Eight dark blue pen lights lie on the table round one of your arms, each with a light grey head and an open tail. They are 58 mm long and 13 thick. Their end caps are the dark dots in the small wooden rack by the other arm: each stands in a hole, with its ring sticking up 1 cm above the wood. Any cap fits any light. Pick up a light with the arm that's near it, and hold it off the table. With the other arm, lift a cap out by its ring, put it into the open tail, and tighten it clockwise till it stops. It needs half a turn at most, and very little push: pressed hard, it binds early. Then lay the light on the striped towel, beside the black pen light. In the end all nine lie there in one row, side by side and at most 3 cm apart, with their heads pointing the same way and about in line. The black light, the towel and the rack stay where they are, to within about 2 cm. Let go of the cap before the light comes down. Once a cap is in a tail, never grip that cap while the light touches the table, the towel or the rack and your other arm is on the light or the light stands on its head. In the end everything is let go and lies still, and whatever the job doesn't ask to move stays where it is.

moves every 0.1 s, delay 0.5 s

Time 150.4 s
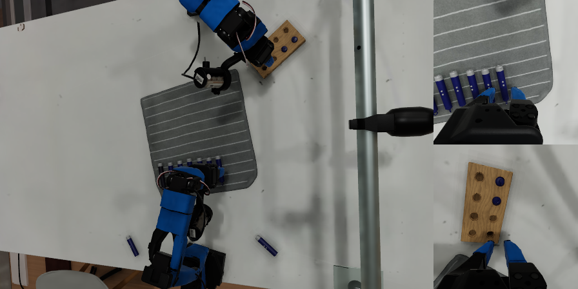C610 R476654278515598485420521557014 L448659221500600502400500507023

R503501504501493502500 L526499489502522500500
R502500502501496501500 L518499491501511500500
R502500502501496501500 L515497490501511500500
R503501503501494502500 L523496484502517499500
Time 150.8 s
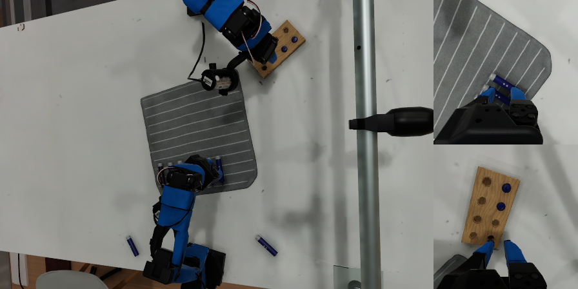C610 R478655280513599488414517549014 L447658221500600501435499576023

R503501504501493502500 L526496479502520499500
R503501504501493502500 L522497476500519500500
R503501504501494502500 L520497475501519500500
R503501504501494502500 L517497474501519499500
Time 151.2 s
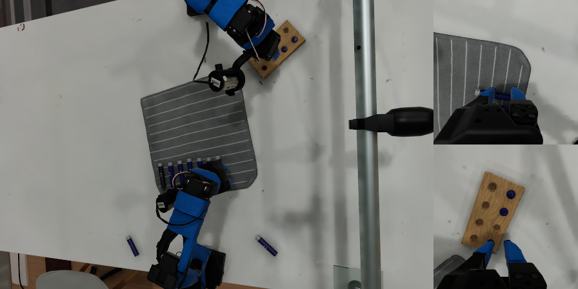C610 R478655281510599491410513542014 L455659217500600500462500592023

R503501504501493502500 L515497474501520499500
R503501504501493502500 L514498474501520499500
R502502504501493502500 L512498474501519499500
R502502504501493502500 L511498474501519499500
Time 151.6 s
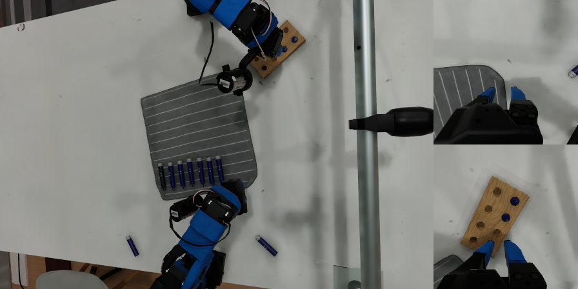C610 R479656283508599494406510533014 L465658208500600500488500599023

R503501504501493502500 L508499474501519499500
R503501504501493502500 L505499473501520499500
R502501502501496501500 L502499485500511499500
R502502501501497501500 L501500487500510499500
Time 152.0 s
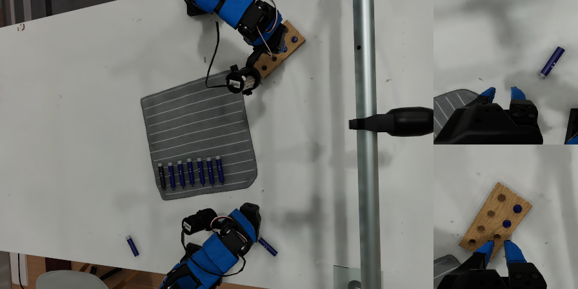C610 R480657285505600496403506523014 L472657196500600500516500599023

R502503501501496501500 L500500484501513499500
R502503501501496501500 L500500484501512499500
R503502500 L500504491500507499500
R504502499499499499500 L500508496500505499500
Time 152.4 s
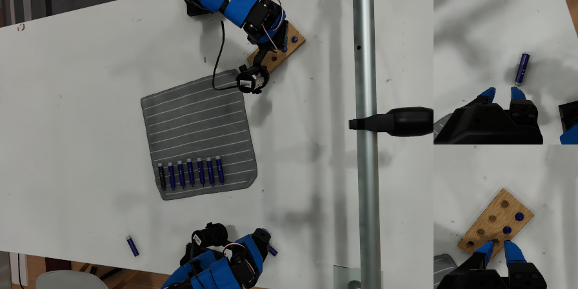C610 R481657287502600498401503513014 L475657185500600500541500591023

R504502499 L499508497500503500500
R504501498 L499506497500503500500
R503502498499500498500 L500506498
R504502498 L500507498500503500500
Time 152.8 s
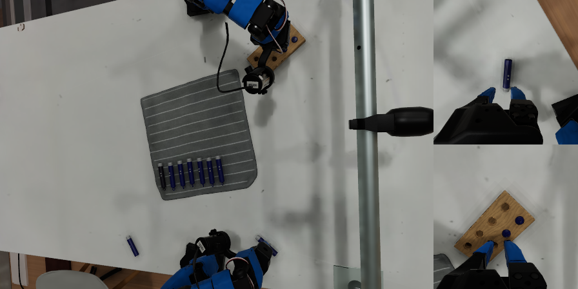C610 R482659287500600500400500508014 L475658179500600500554500584023

R504502498 L499507498500503500500
R503502498 L499505499
R503499497498500497500 L500502499
R503499498498500497500
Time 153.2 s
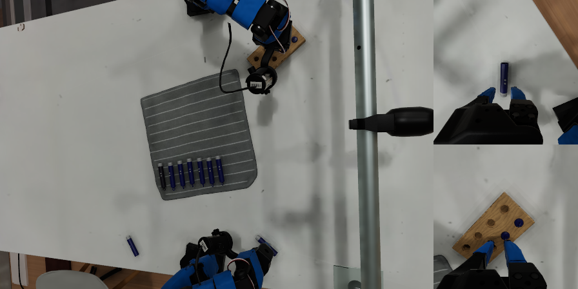C610 R482659288499600500400499507014 L475660178501600500557500582023

R502499498
R503499498
hold
hold
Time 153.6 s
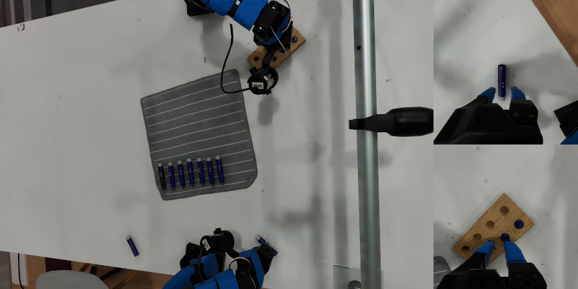C610 R482660288499600501400499507014 L475663177500600500559500581023

hold
hold
hold
R501503500 L499505500500501501500
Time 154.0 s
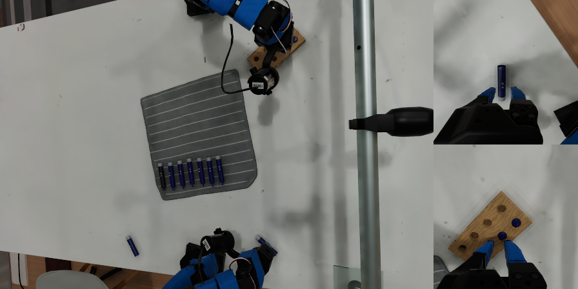C610 R483660287501600500400501507014 L475663177500600500559500581023

R503506500500499500500 L500509501
R503507501 L499510500
R502509501 L500509500
R502507500501499501500 L500507500
R501506501 L499506500
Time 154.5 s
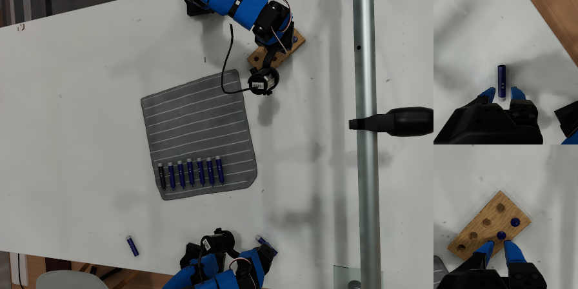C610 R483660287502600499400502507014 L475663177501600500560499580023

R501504501 L499504500
R501503500 L499502500
R501502500500500500486 L499502500500500501476
R501501500500500500486 L499502500500500500476
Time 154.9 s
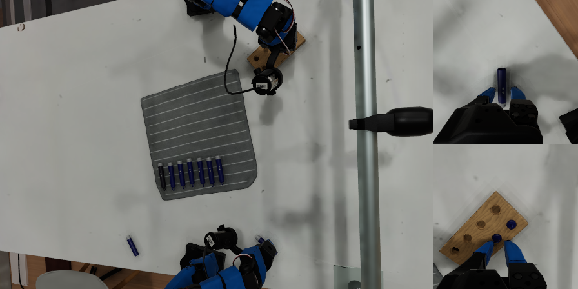C610 R484663287502600499400502506014 L475667177500600500560500580023

R500501500500500501495 L499501500500500500487
L499501500500500501489
L500501501500500500489
L499500500500500500489
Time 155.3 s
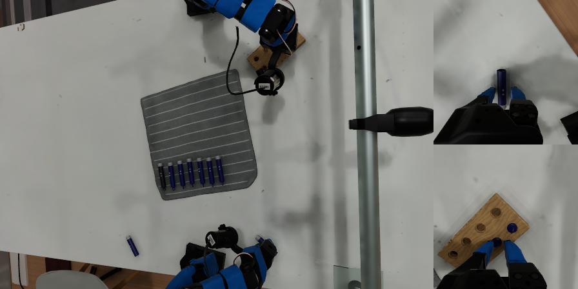C610 R485664287501600499400501505010 L475668177501600500561500580018

R500498500500500499497 L500485502501493498490
R500496501499500499497 L501471505501486496490
R500495501 L503473505502488495490
R500493500499500498497 L504486510501487496490
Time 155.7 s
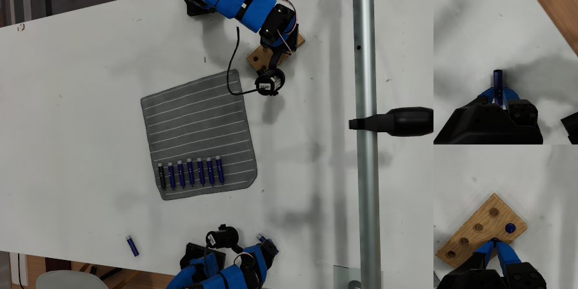C610 R485664287501600499400501505004 L475668177501600500561500579011

R500490500497499496497 L502493515501482498490
R498485499498498497497 L505495518502481496490
R496482499499497499497 L506496519502481494490
R495481491496496495497 L505496520503481494490
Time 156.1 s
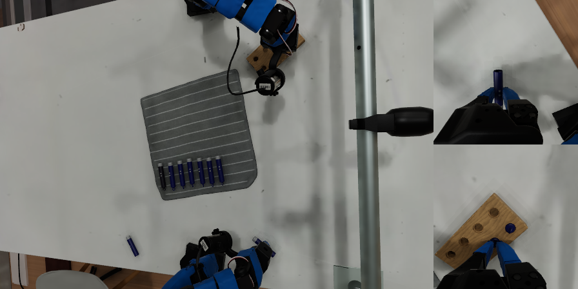C610 R485664287501600499400501505004 L474663177502600500554499584011

R494483485493496492497 L503496520502481495490
R490487481492500492497 L501496519502481496490
R487491480492501493497 L500495520502481496490
R487492479490501493497 L499495520502481496490
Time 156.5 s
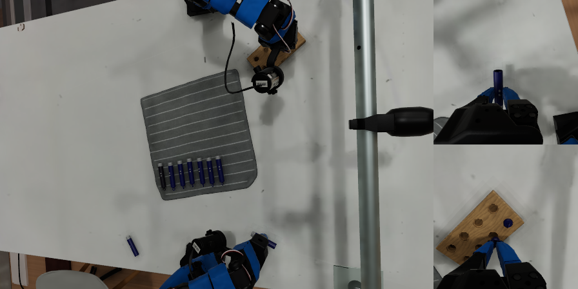C610 R485660287506600496400506503004 L474660182505600502533496594011

R485492481490502494497 L498496520502481496490
R484492481490502495497 L497496521503481495490
R484492481489502495497 L496495521503481495490
R484492483489502496497 L495495520502481496490
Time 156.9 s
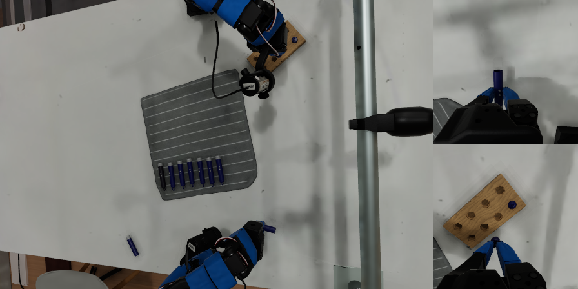C610 R483654282515598488401514496004 L474660190508600506506494600011

R483492484489502497497 L494496521502481496490
R482492484488502498497 L493495521503481496490
R481492485488502499497 L492495521503481496490
R481492486489503499497 L492495521503481496490
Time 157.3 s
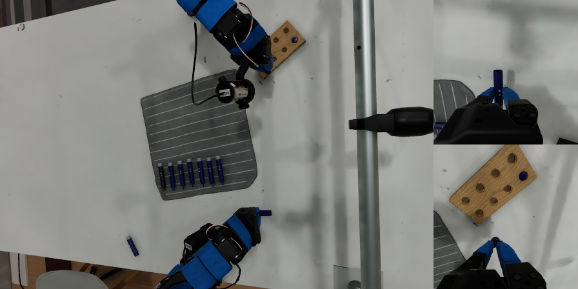C610 R478651273523594474403522494004 L472659197510599510478492597011

R481492486489503500497 L491495520503481496490
R481493487488502501497 L489495520504481496490
R481493488488503501497 L487496520504481496490
R480492489489504501497 L486495519504481496490
